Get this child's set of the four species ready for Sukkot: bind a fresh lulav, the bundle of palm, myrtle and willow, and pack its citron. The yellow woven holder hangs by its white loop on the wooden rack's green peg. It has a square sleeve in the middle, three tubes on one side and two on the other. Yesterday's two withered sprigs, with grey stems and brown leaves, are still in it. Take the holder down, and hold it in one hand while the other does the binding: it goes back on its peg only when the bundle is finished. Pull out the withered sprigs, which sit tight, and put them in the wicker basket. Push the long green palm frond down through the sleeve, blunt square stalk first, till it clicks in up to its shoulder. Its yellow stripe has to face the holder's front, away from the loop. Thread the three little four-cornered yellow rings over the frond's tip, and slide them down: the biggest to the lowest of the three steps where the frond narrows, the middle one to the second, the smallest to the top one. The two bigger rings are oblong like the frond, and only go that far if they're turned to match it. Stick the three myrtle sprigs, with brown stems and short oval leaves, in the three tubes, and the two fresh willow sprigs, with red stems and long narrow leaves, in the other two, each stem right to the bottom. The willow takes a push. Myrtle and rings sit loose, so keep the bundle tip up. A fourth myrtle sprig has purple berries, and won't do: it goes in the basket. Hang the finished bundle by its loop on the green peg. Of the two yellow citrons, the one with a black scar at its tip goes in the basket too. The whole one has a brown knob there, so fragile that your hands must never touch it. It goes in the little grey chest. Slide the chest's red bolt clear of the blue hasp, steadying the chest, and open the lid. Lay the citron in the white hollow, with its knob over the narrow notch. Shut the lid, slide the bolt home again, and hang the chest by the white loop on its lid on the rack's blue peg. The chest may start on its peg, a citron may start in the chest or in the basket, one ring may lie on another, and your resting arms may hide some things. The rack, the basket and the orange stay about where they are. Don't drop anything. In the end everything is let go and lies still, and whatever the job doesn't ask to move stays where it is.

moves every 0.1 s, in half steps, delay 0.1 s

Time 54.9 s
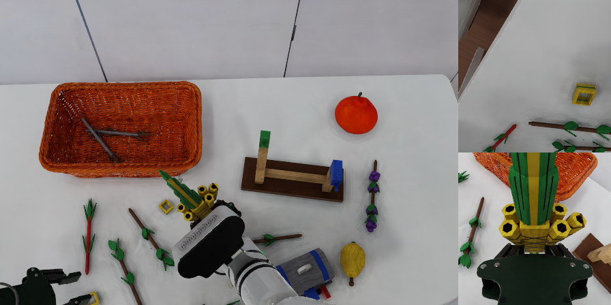C560 R489671322462560570574475562024e570602265 L444670288565566537446506584034e392587212

L492520494512504495500
L500518498
L502518502
L502518504
L500514504502500500500
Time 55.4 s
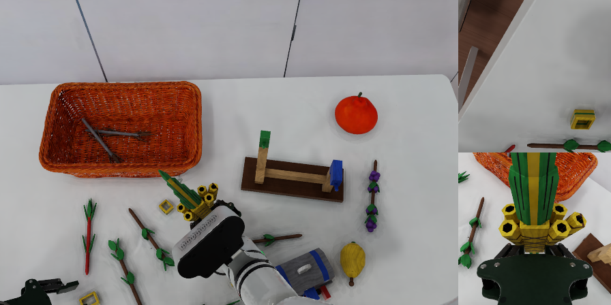C560 R489671322461560570574475562024e570602265 L442676286567563540448501585034e396593211

L500512502
L500510502502500498500
L500512502
L502510504
L502504504
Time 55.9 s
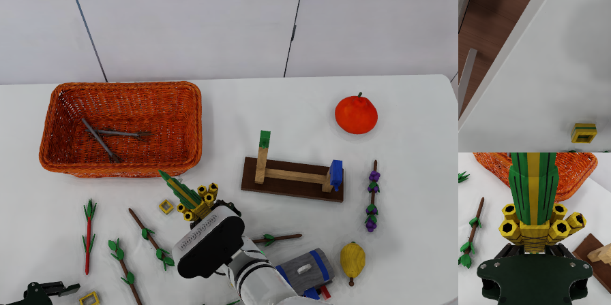C560 R489671322461560570574475562024e570602265 L441680286567562540448500586034e398595213

L502498504
L502498504
L502498504
L500498504
L500498504
hold
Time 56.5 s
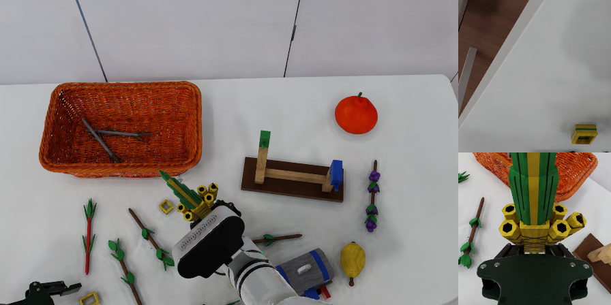C560 R489671322461560570574475562024e570602265 L442680286567562540448500586034e398596213

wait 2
L502504502
L504510504
L506512502
L506512502502500502500
L504514502
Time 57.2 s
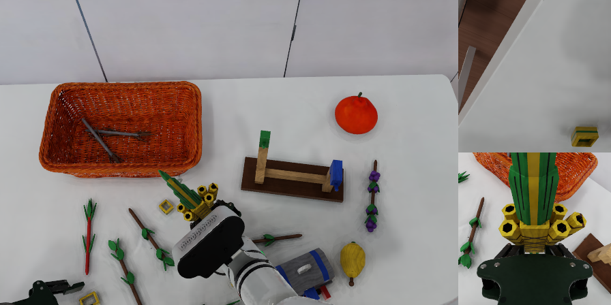C560 R489671322461560570574475562024e570602265 L442681287567561541448500585034e399597214

L504514500
L502514500
L502516500
L502514500
L502512500
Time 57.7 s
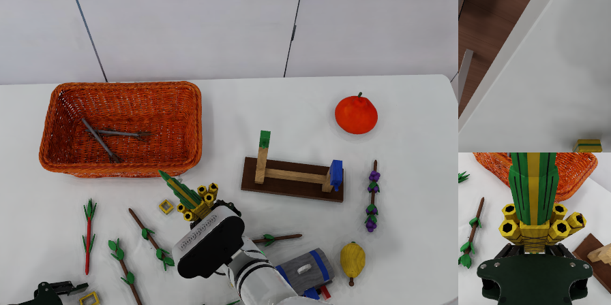C560 R489671322461560570574475562024e570602265 L443685287567562541448499585034e401599215

L500512500
L502512500
L502506502500500500465
L502502502500502500465
L500500500500502500477
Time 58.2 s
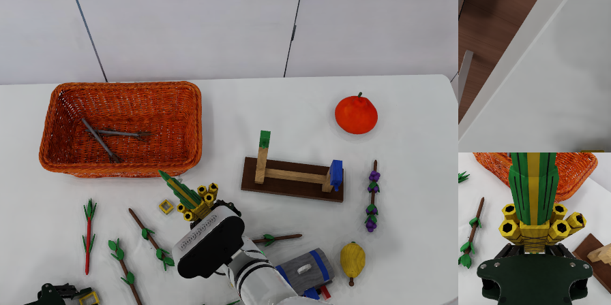C560 R489671322461560570574475562024e570602265 L443687287567562541448499586022e402600217

L500500500500500500479
L498500498500500500479
L498500498500500500479
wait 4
L500480500
L500458500
L502438500
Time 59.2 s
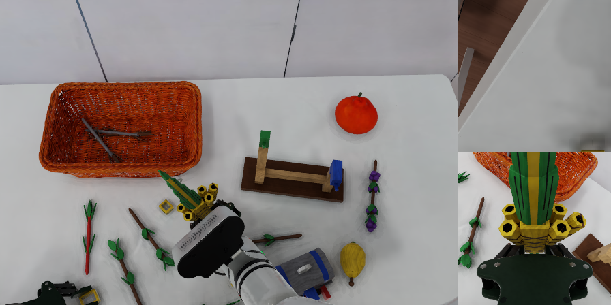C560 R489671322461560570574475562024e570602265 L444686288567561541448500586022e402599217

L504430502502500500490
L515416511504498498490
L525410521504494496490
L533404526508496494490
L533404524508496494490
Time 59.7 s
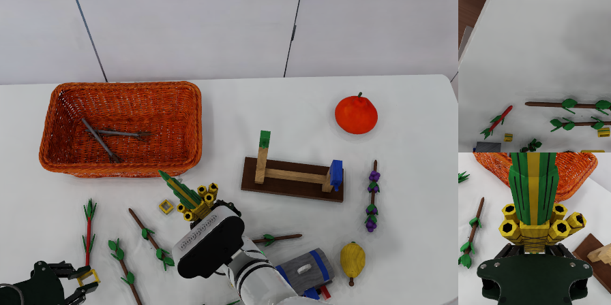C560 R489671322461560570574475562024e570602265 L449663292569557544446500584022e395590208

L535402526506494494490
L536404528508494494490
L536404528508496496490
L538404528508496494490
L538402530508496494490
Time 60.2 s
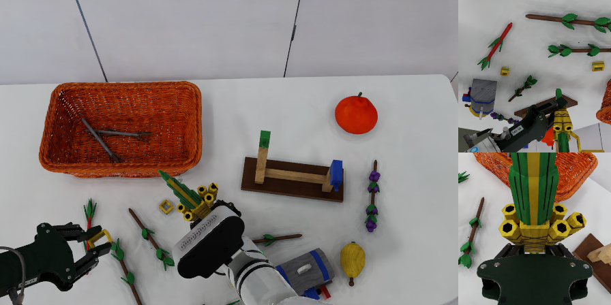C560 R489671322461560570574475562024e570602265 L459640298570550550442501581022e391583206

L538402528508494494490
L540402528510496495490
L540404528508496496490
L538434528506498498490
L535470522506500502490
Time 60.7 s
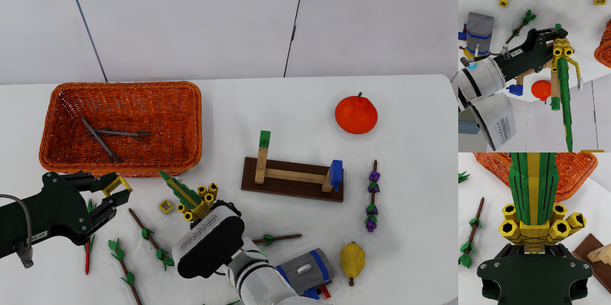C560 R489671322461560570574475562024e570602265 L470613306571541557437502577022e384572213

L531486518
L521486513
L517494511e499498524
L519502509e501504522
L520502507
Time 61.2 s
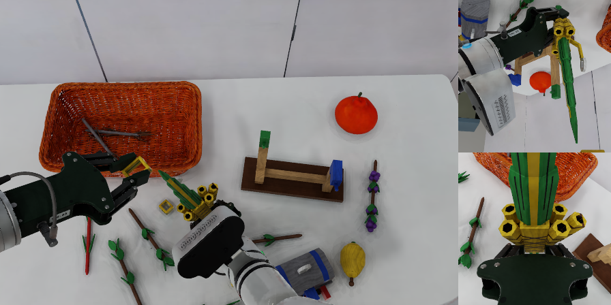C560 R489671322461560570574475562024e570602265 L475610310570541558436500577022e382567222

L516498507
L516498507
L516500505
L516502505
L510502501
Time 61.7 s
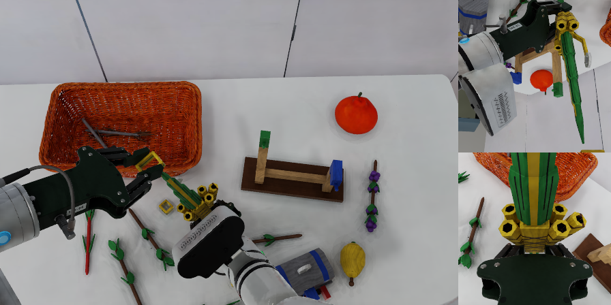C560 R489671322461560570574475562024e570602265 L479611312570541558436499577022e383569226

L506500500
hold
hold
hold
hold
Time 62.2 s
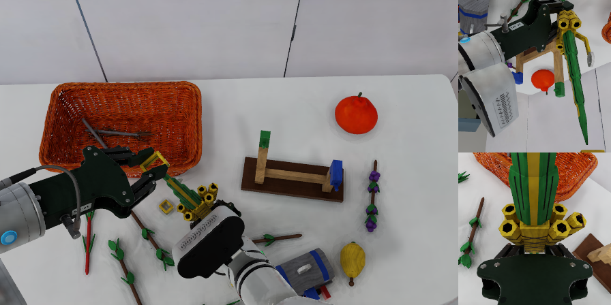C560 R489671322461560570574475562024e570602265 L480611312571541558437499577022e383571227

L502510502
L502522502498500500490
L504530504
L506532506
L508532508
L508532508
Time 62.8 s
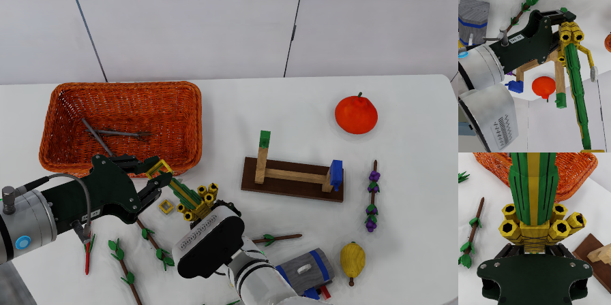C560 R489671322461560570574475562024e570602265 L480617313570542558437500578022e385574227

L510542507
L513552509
L515552509e511514525
L515546511e508506532
L507522510
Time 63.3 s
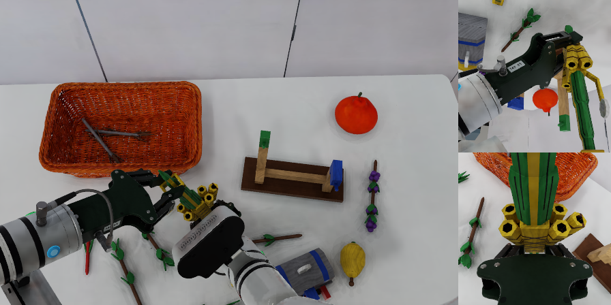C560 R489671322461560570574475562024e570602265 L483630315570542557437500578022e387580231

L504516508
L506526506
L502520506
L504512506
L502516508e505498518
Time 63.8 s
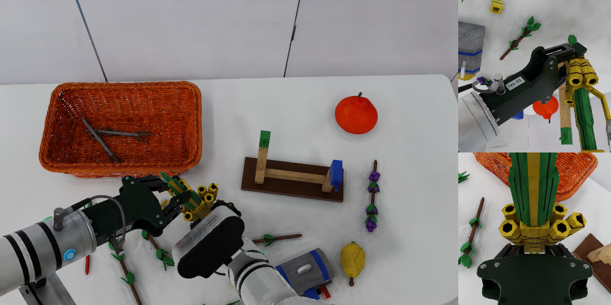C560 R489671322461560570574475562024e570602265 L485636316570541558437500577022e388579237

L502520506e505492526
L500508506e502482530
L500506506
L500510506
L502514504
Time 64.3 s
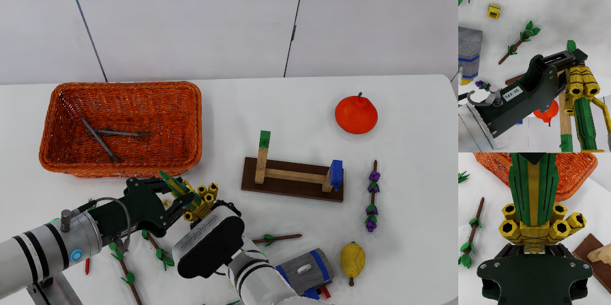C560 R489671322461560570574475562024e570602265 L485639317571541558437500578022e389577243

L504512502
L504512502
L502508502
hold
hold
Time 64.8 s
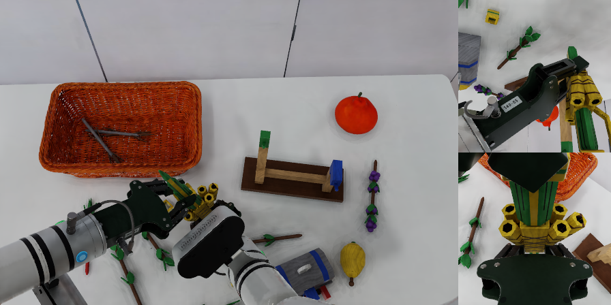C560 R489671322462560570574475562024e570602265 L486642317570541558437500577022e390578245

hold
hold
L500500500500500500514
L500500500500500500508
L500500500500500500505
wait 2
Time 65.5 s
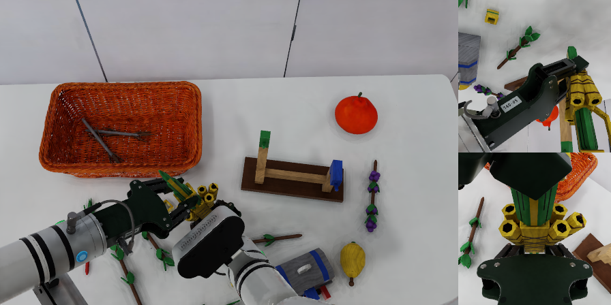C560 R489671322461560570574475562024e570602265 L486642317571541558437500577029e390577245

hold
L481496485
L462494470
L442502467500500504500
L434510472498498504500
L450534497496496508506
L465552526495494512506
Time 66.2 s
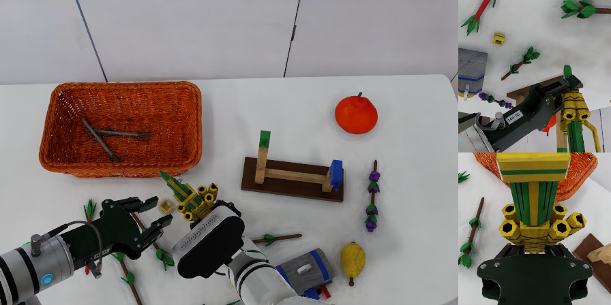C560 R489671322461560570574475562024e570602265 L477643310570542557436502577028e387570243

L482562531491492511505
L493538520494496504500
R504498494498492500490 L495540520494496504500
R507496486498486500490 L490550531494494508500
R515496485498486498490 L490562533490494509500
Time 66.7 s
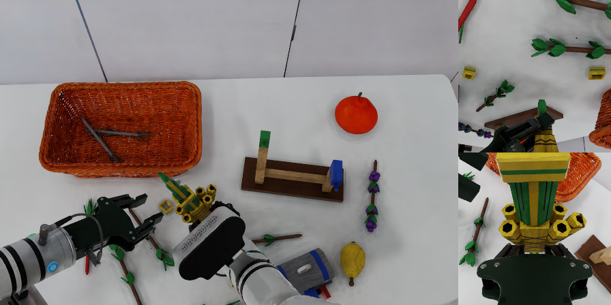C560 R488671321458560568572476565024e572600266 L470657317563552558432500573034e390574247

R514498493498492498490 L497540520494496504500
R513496487498486500490 L499538522496498506500e519522515
R513494477498478500490 L493550526492494506500
R519494479498478498490 L493554524492496508500
R517496489498486498490 L501536516
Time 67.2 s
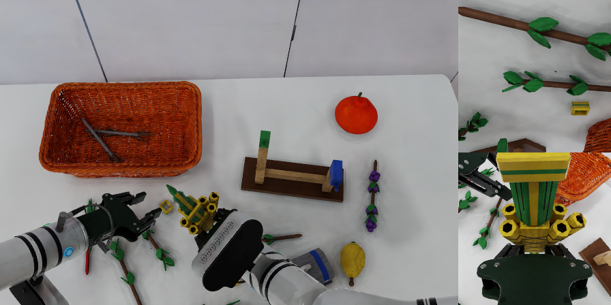C560 R490670316449562560561478576024e580595268 L467670324556560558428500570034e395580252

R515494487498484498490 L503532510
R513494481498482498490 L502528508500500500500
R515494485498484498490 L504524504
R513494487498486498490e515466515 L504520502
R510496491500488498490e511470515 L504516502
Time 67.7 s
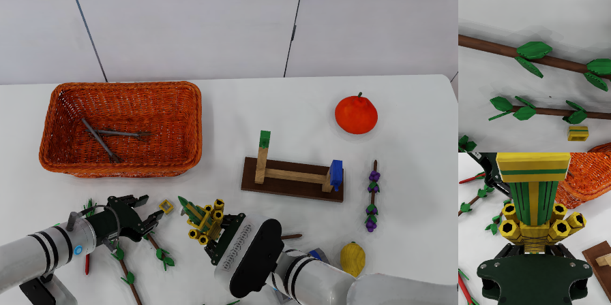C560 R493668311441564550550480584024e587588270 L467678326555561557428500569034e400583257

R506496498502494498490 L504508502
R506496496500494500490
R507496490498490500490
R512496491498490500490
R510496491498490498490
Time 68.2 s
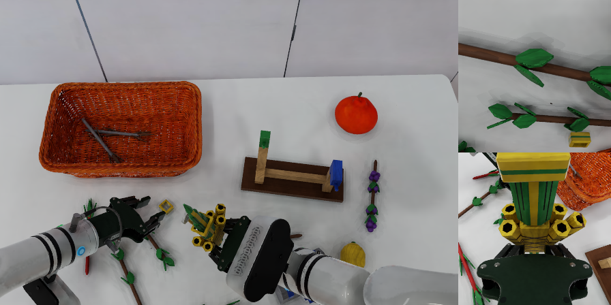C560 R494667309437564544542480589024e590583272 L467680326555561557428500569034e402584258

R508498494498494498490
R504498500
hold
hold
hold
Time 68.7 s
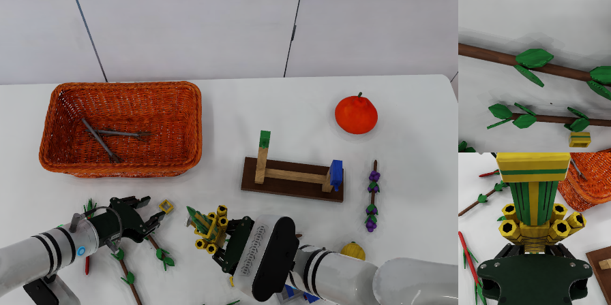C560 R495667308436565541538480590024e591581272 L467680326555561557428500569034e402584258

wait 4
L513504513500498502500
L523508525
L523506519
L517512513
L511518509
L512514507
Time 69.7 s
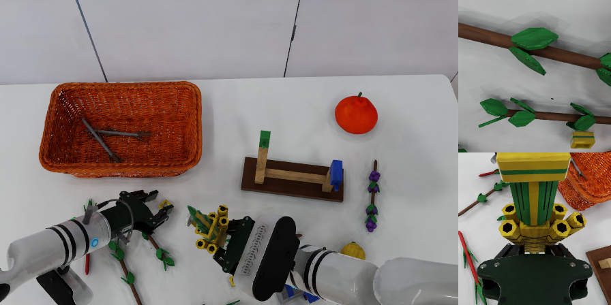C560 R495667308436565541538480590024e591581272 L470682330554562558427500568034e406586260

L510512503
L504514502
L502512500
L504512500
L504512500
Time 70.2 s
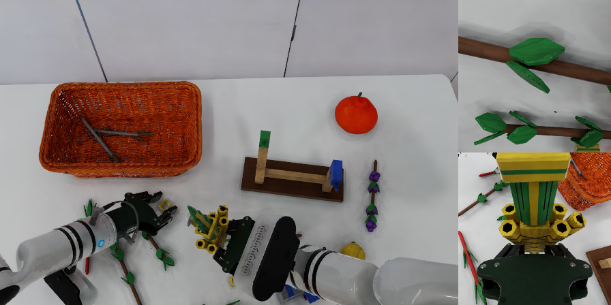C560 R495667308436565541538480590024e591581272 L471686331554562558427500568034e410589261

L504512500
L502506500500498500465
L502500500500498500465
L500500498498498500477
L498502498500500500479
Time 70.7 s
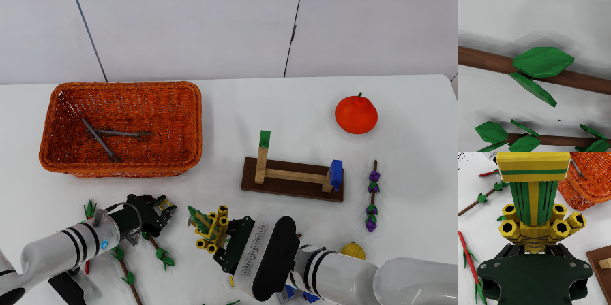C560 R495667308436565541538480590024e591581272 L472687331553562558427499568021e411590261

L496502500500500500479
L498500500500500500479
hold
hold
hold
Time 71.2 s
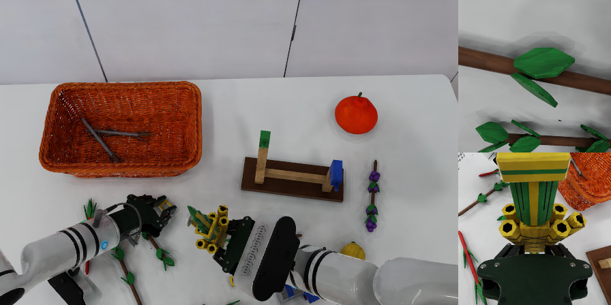C560 R495667308436565541538480590024e591581272 L472687331554561558427499568021e411590261

hold
L498478500
L500456500
L496432500502504500490
L492422494502510502490
L492412492506524502490
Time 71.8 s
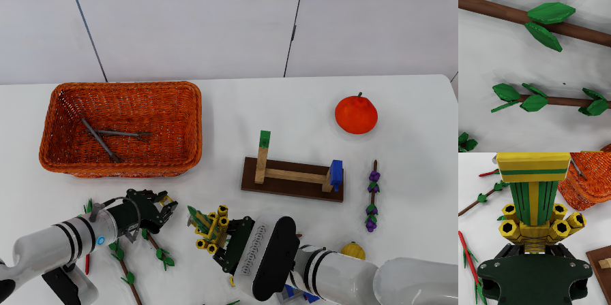C560 R495667308436565541538480590024e591581272 L474678330556561556429500571021e405583261

L495408488508534502490
L502400492514540503490
L508398494516540501490
L505406488514540501490
L509406483512540501490
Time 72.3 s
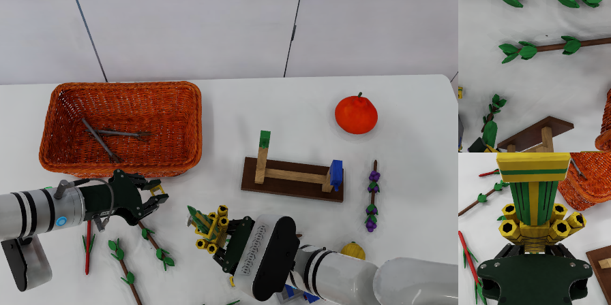C560 R495667308436565541538480590024e591581272 L473659325568559543450495586021e402562269

L511406481512540501490
L513406479512540501490
L515408473510540501490
L516406469510540501490
L520406465508540500490
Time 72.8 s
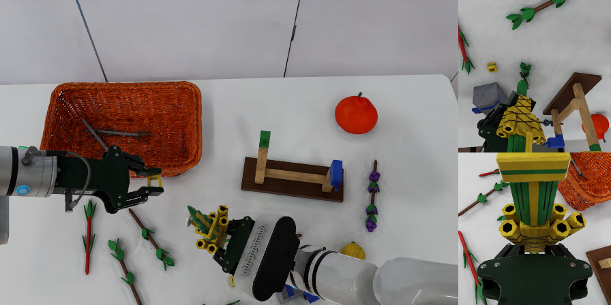C560 R495667308436565541538480590024e591581272 L476634317580557519485487598021e407543272

L524406461508540500490
L531406452508540500490
L533404446506540500490
L537404442504540500490
L539406440504540500490
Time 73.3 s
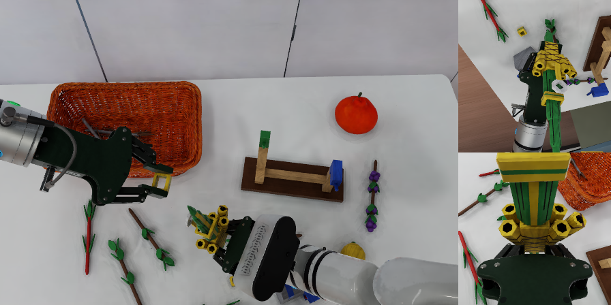C560 R495667308436565541538480590024e591581272 L484611305582556493519483597021e412529272

L533438452504534500490
L528472468504526500490
L517494481502516500490
L512506491500508500490
L504516498
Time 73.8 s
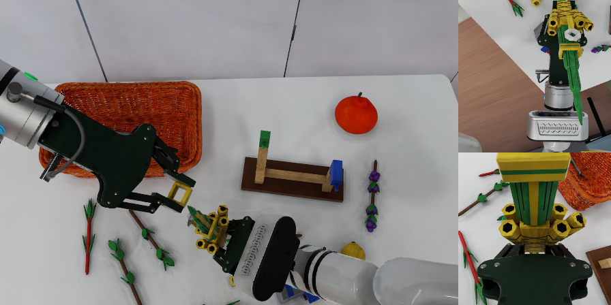C560 R495667308436565541538480590024e591581272 L490601297579557477540481590021e418524273

L504518500
L504516500
L504516502
L504514502
L502514502
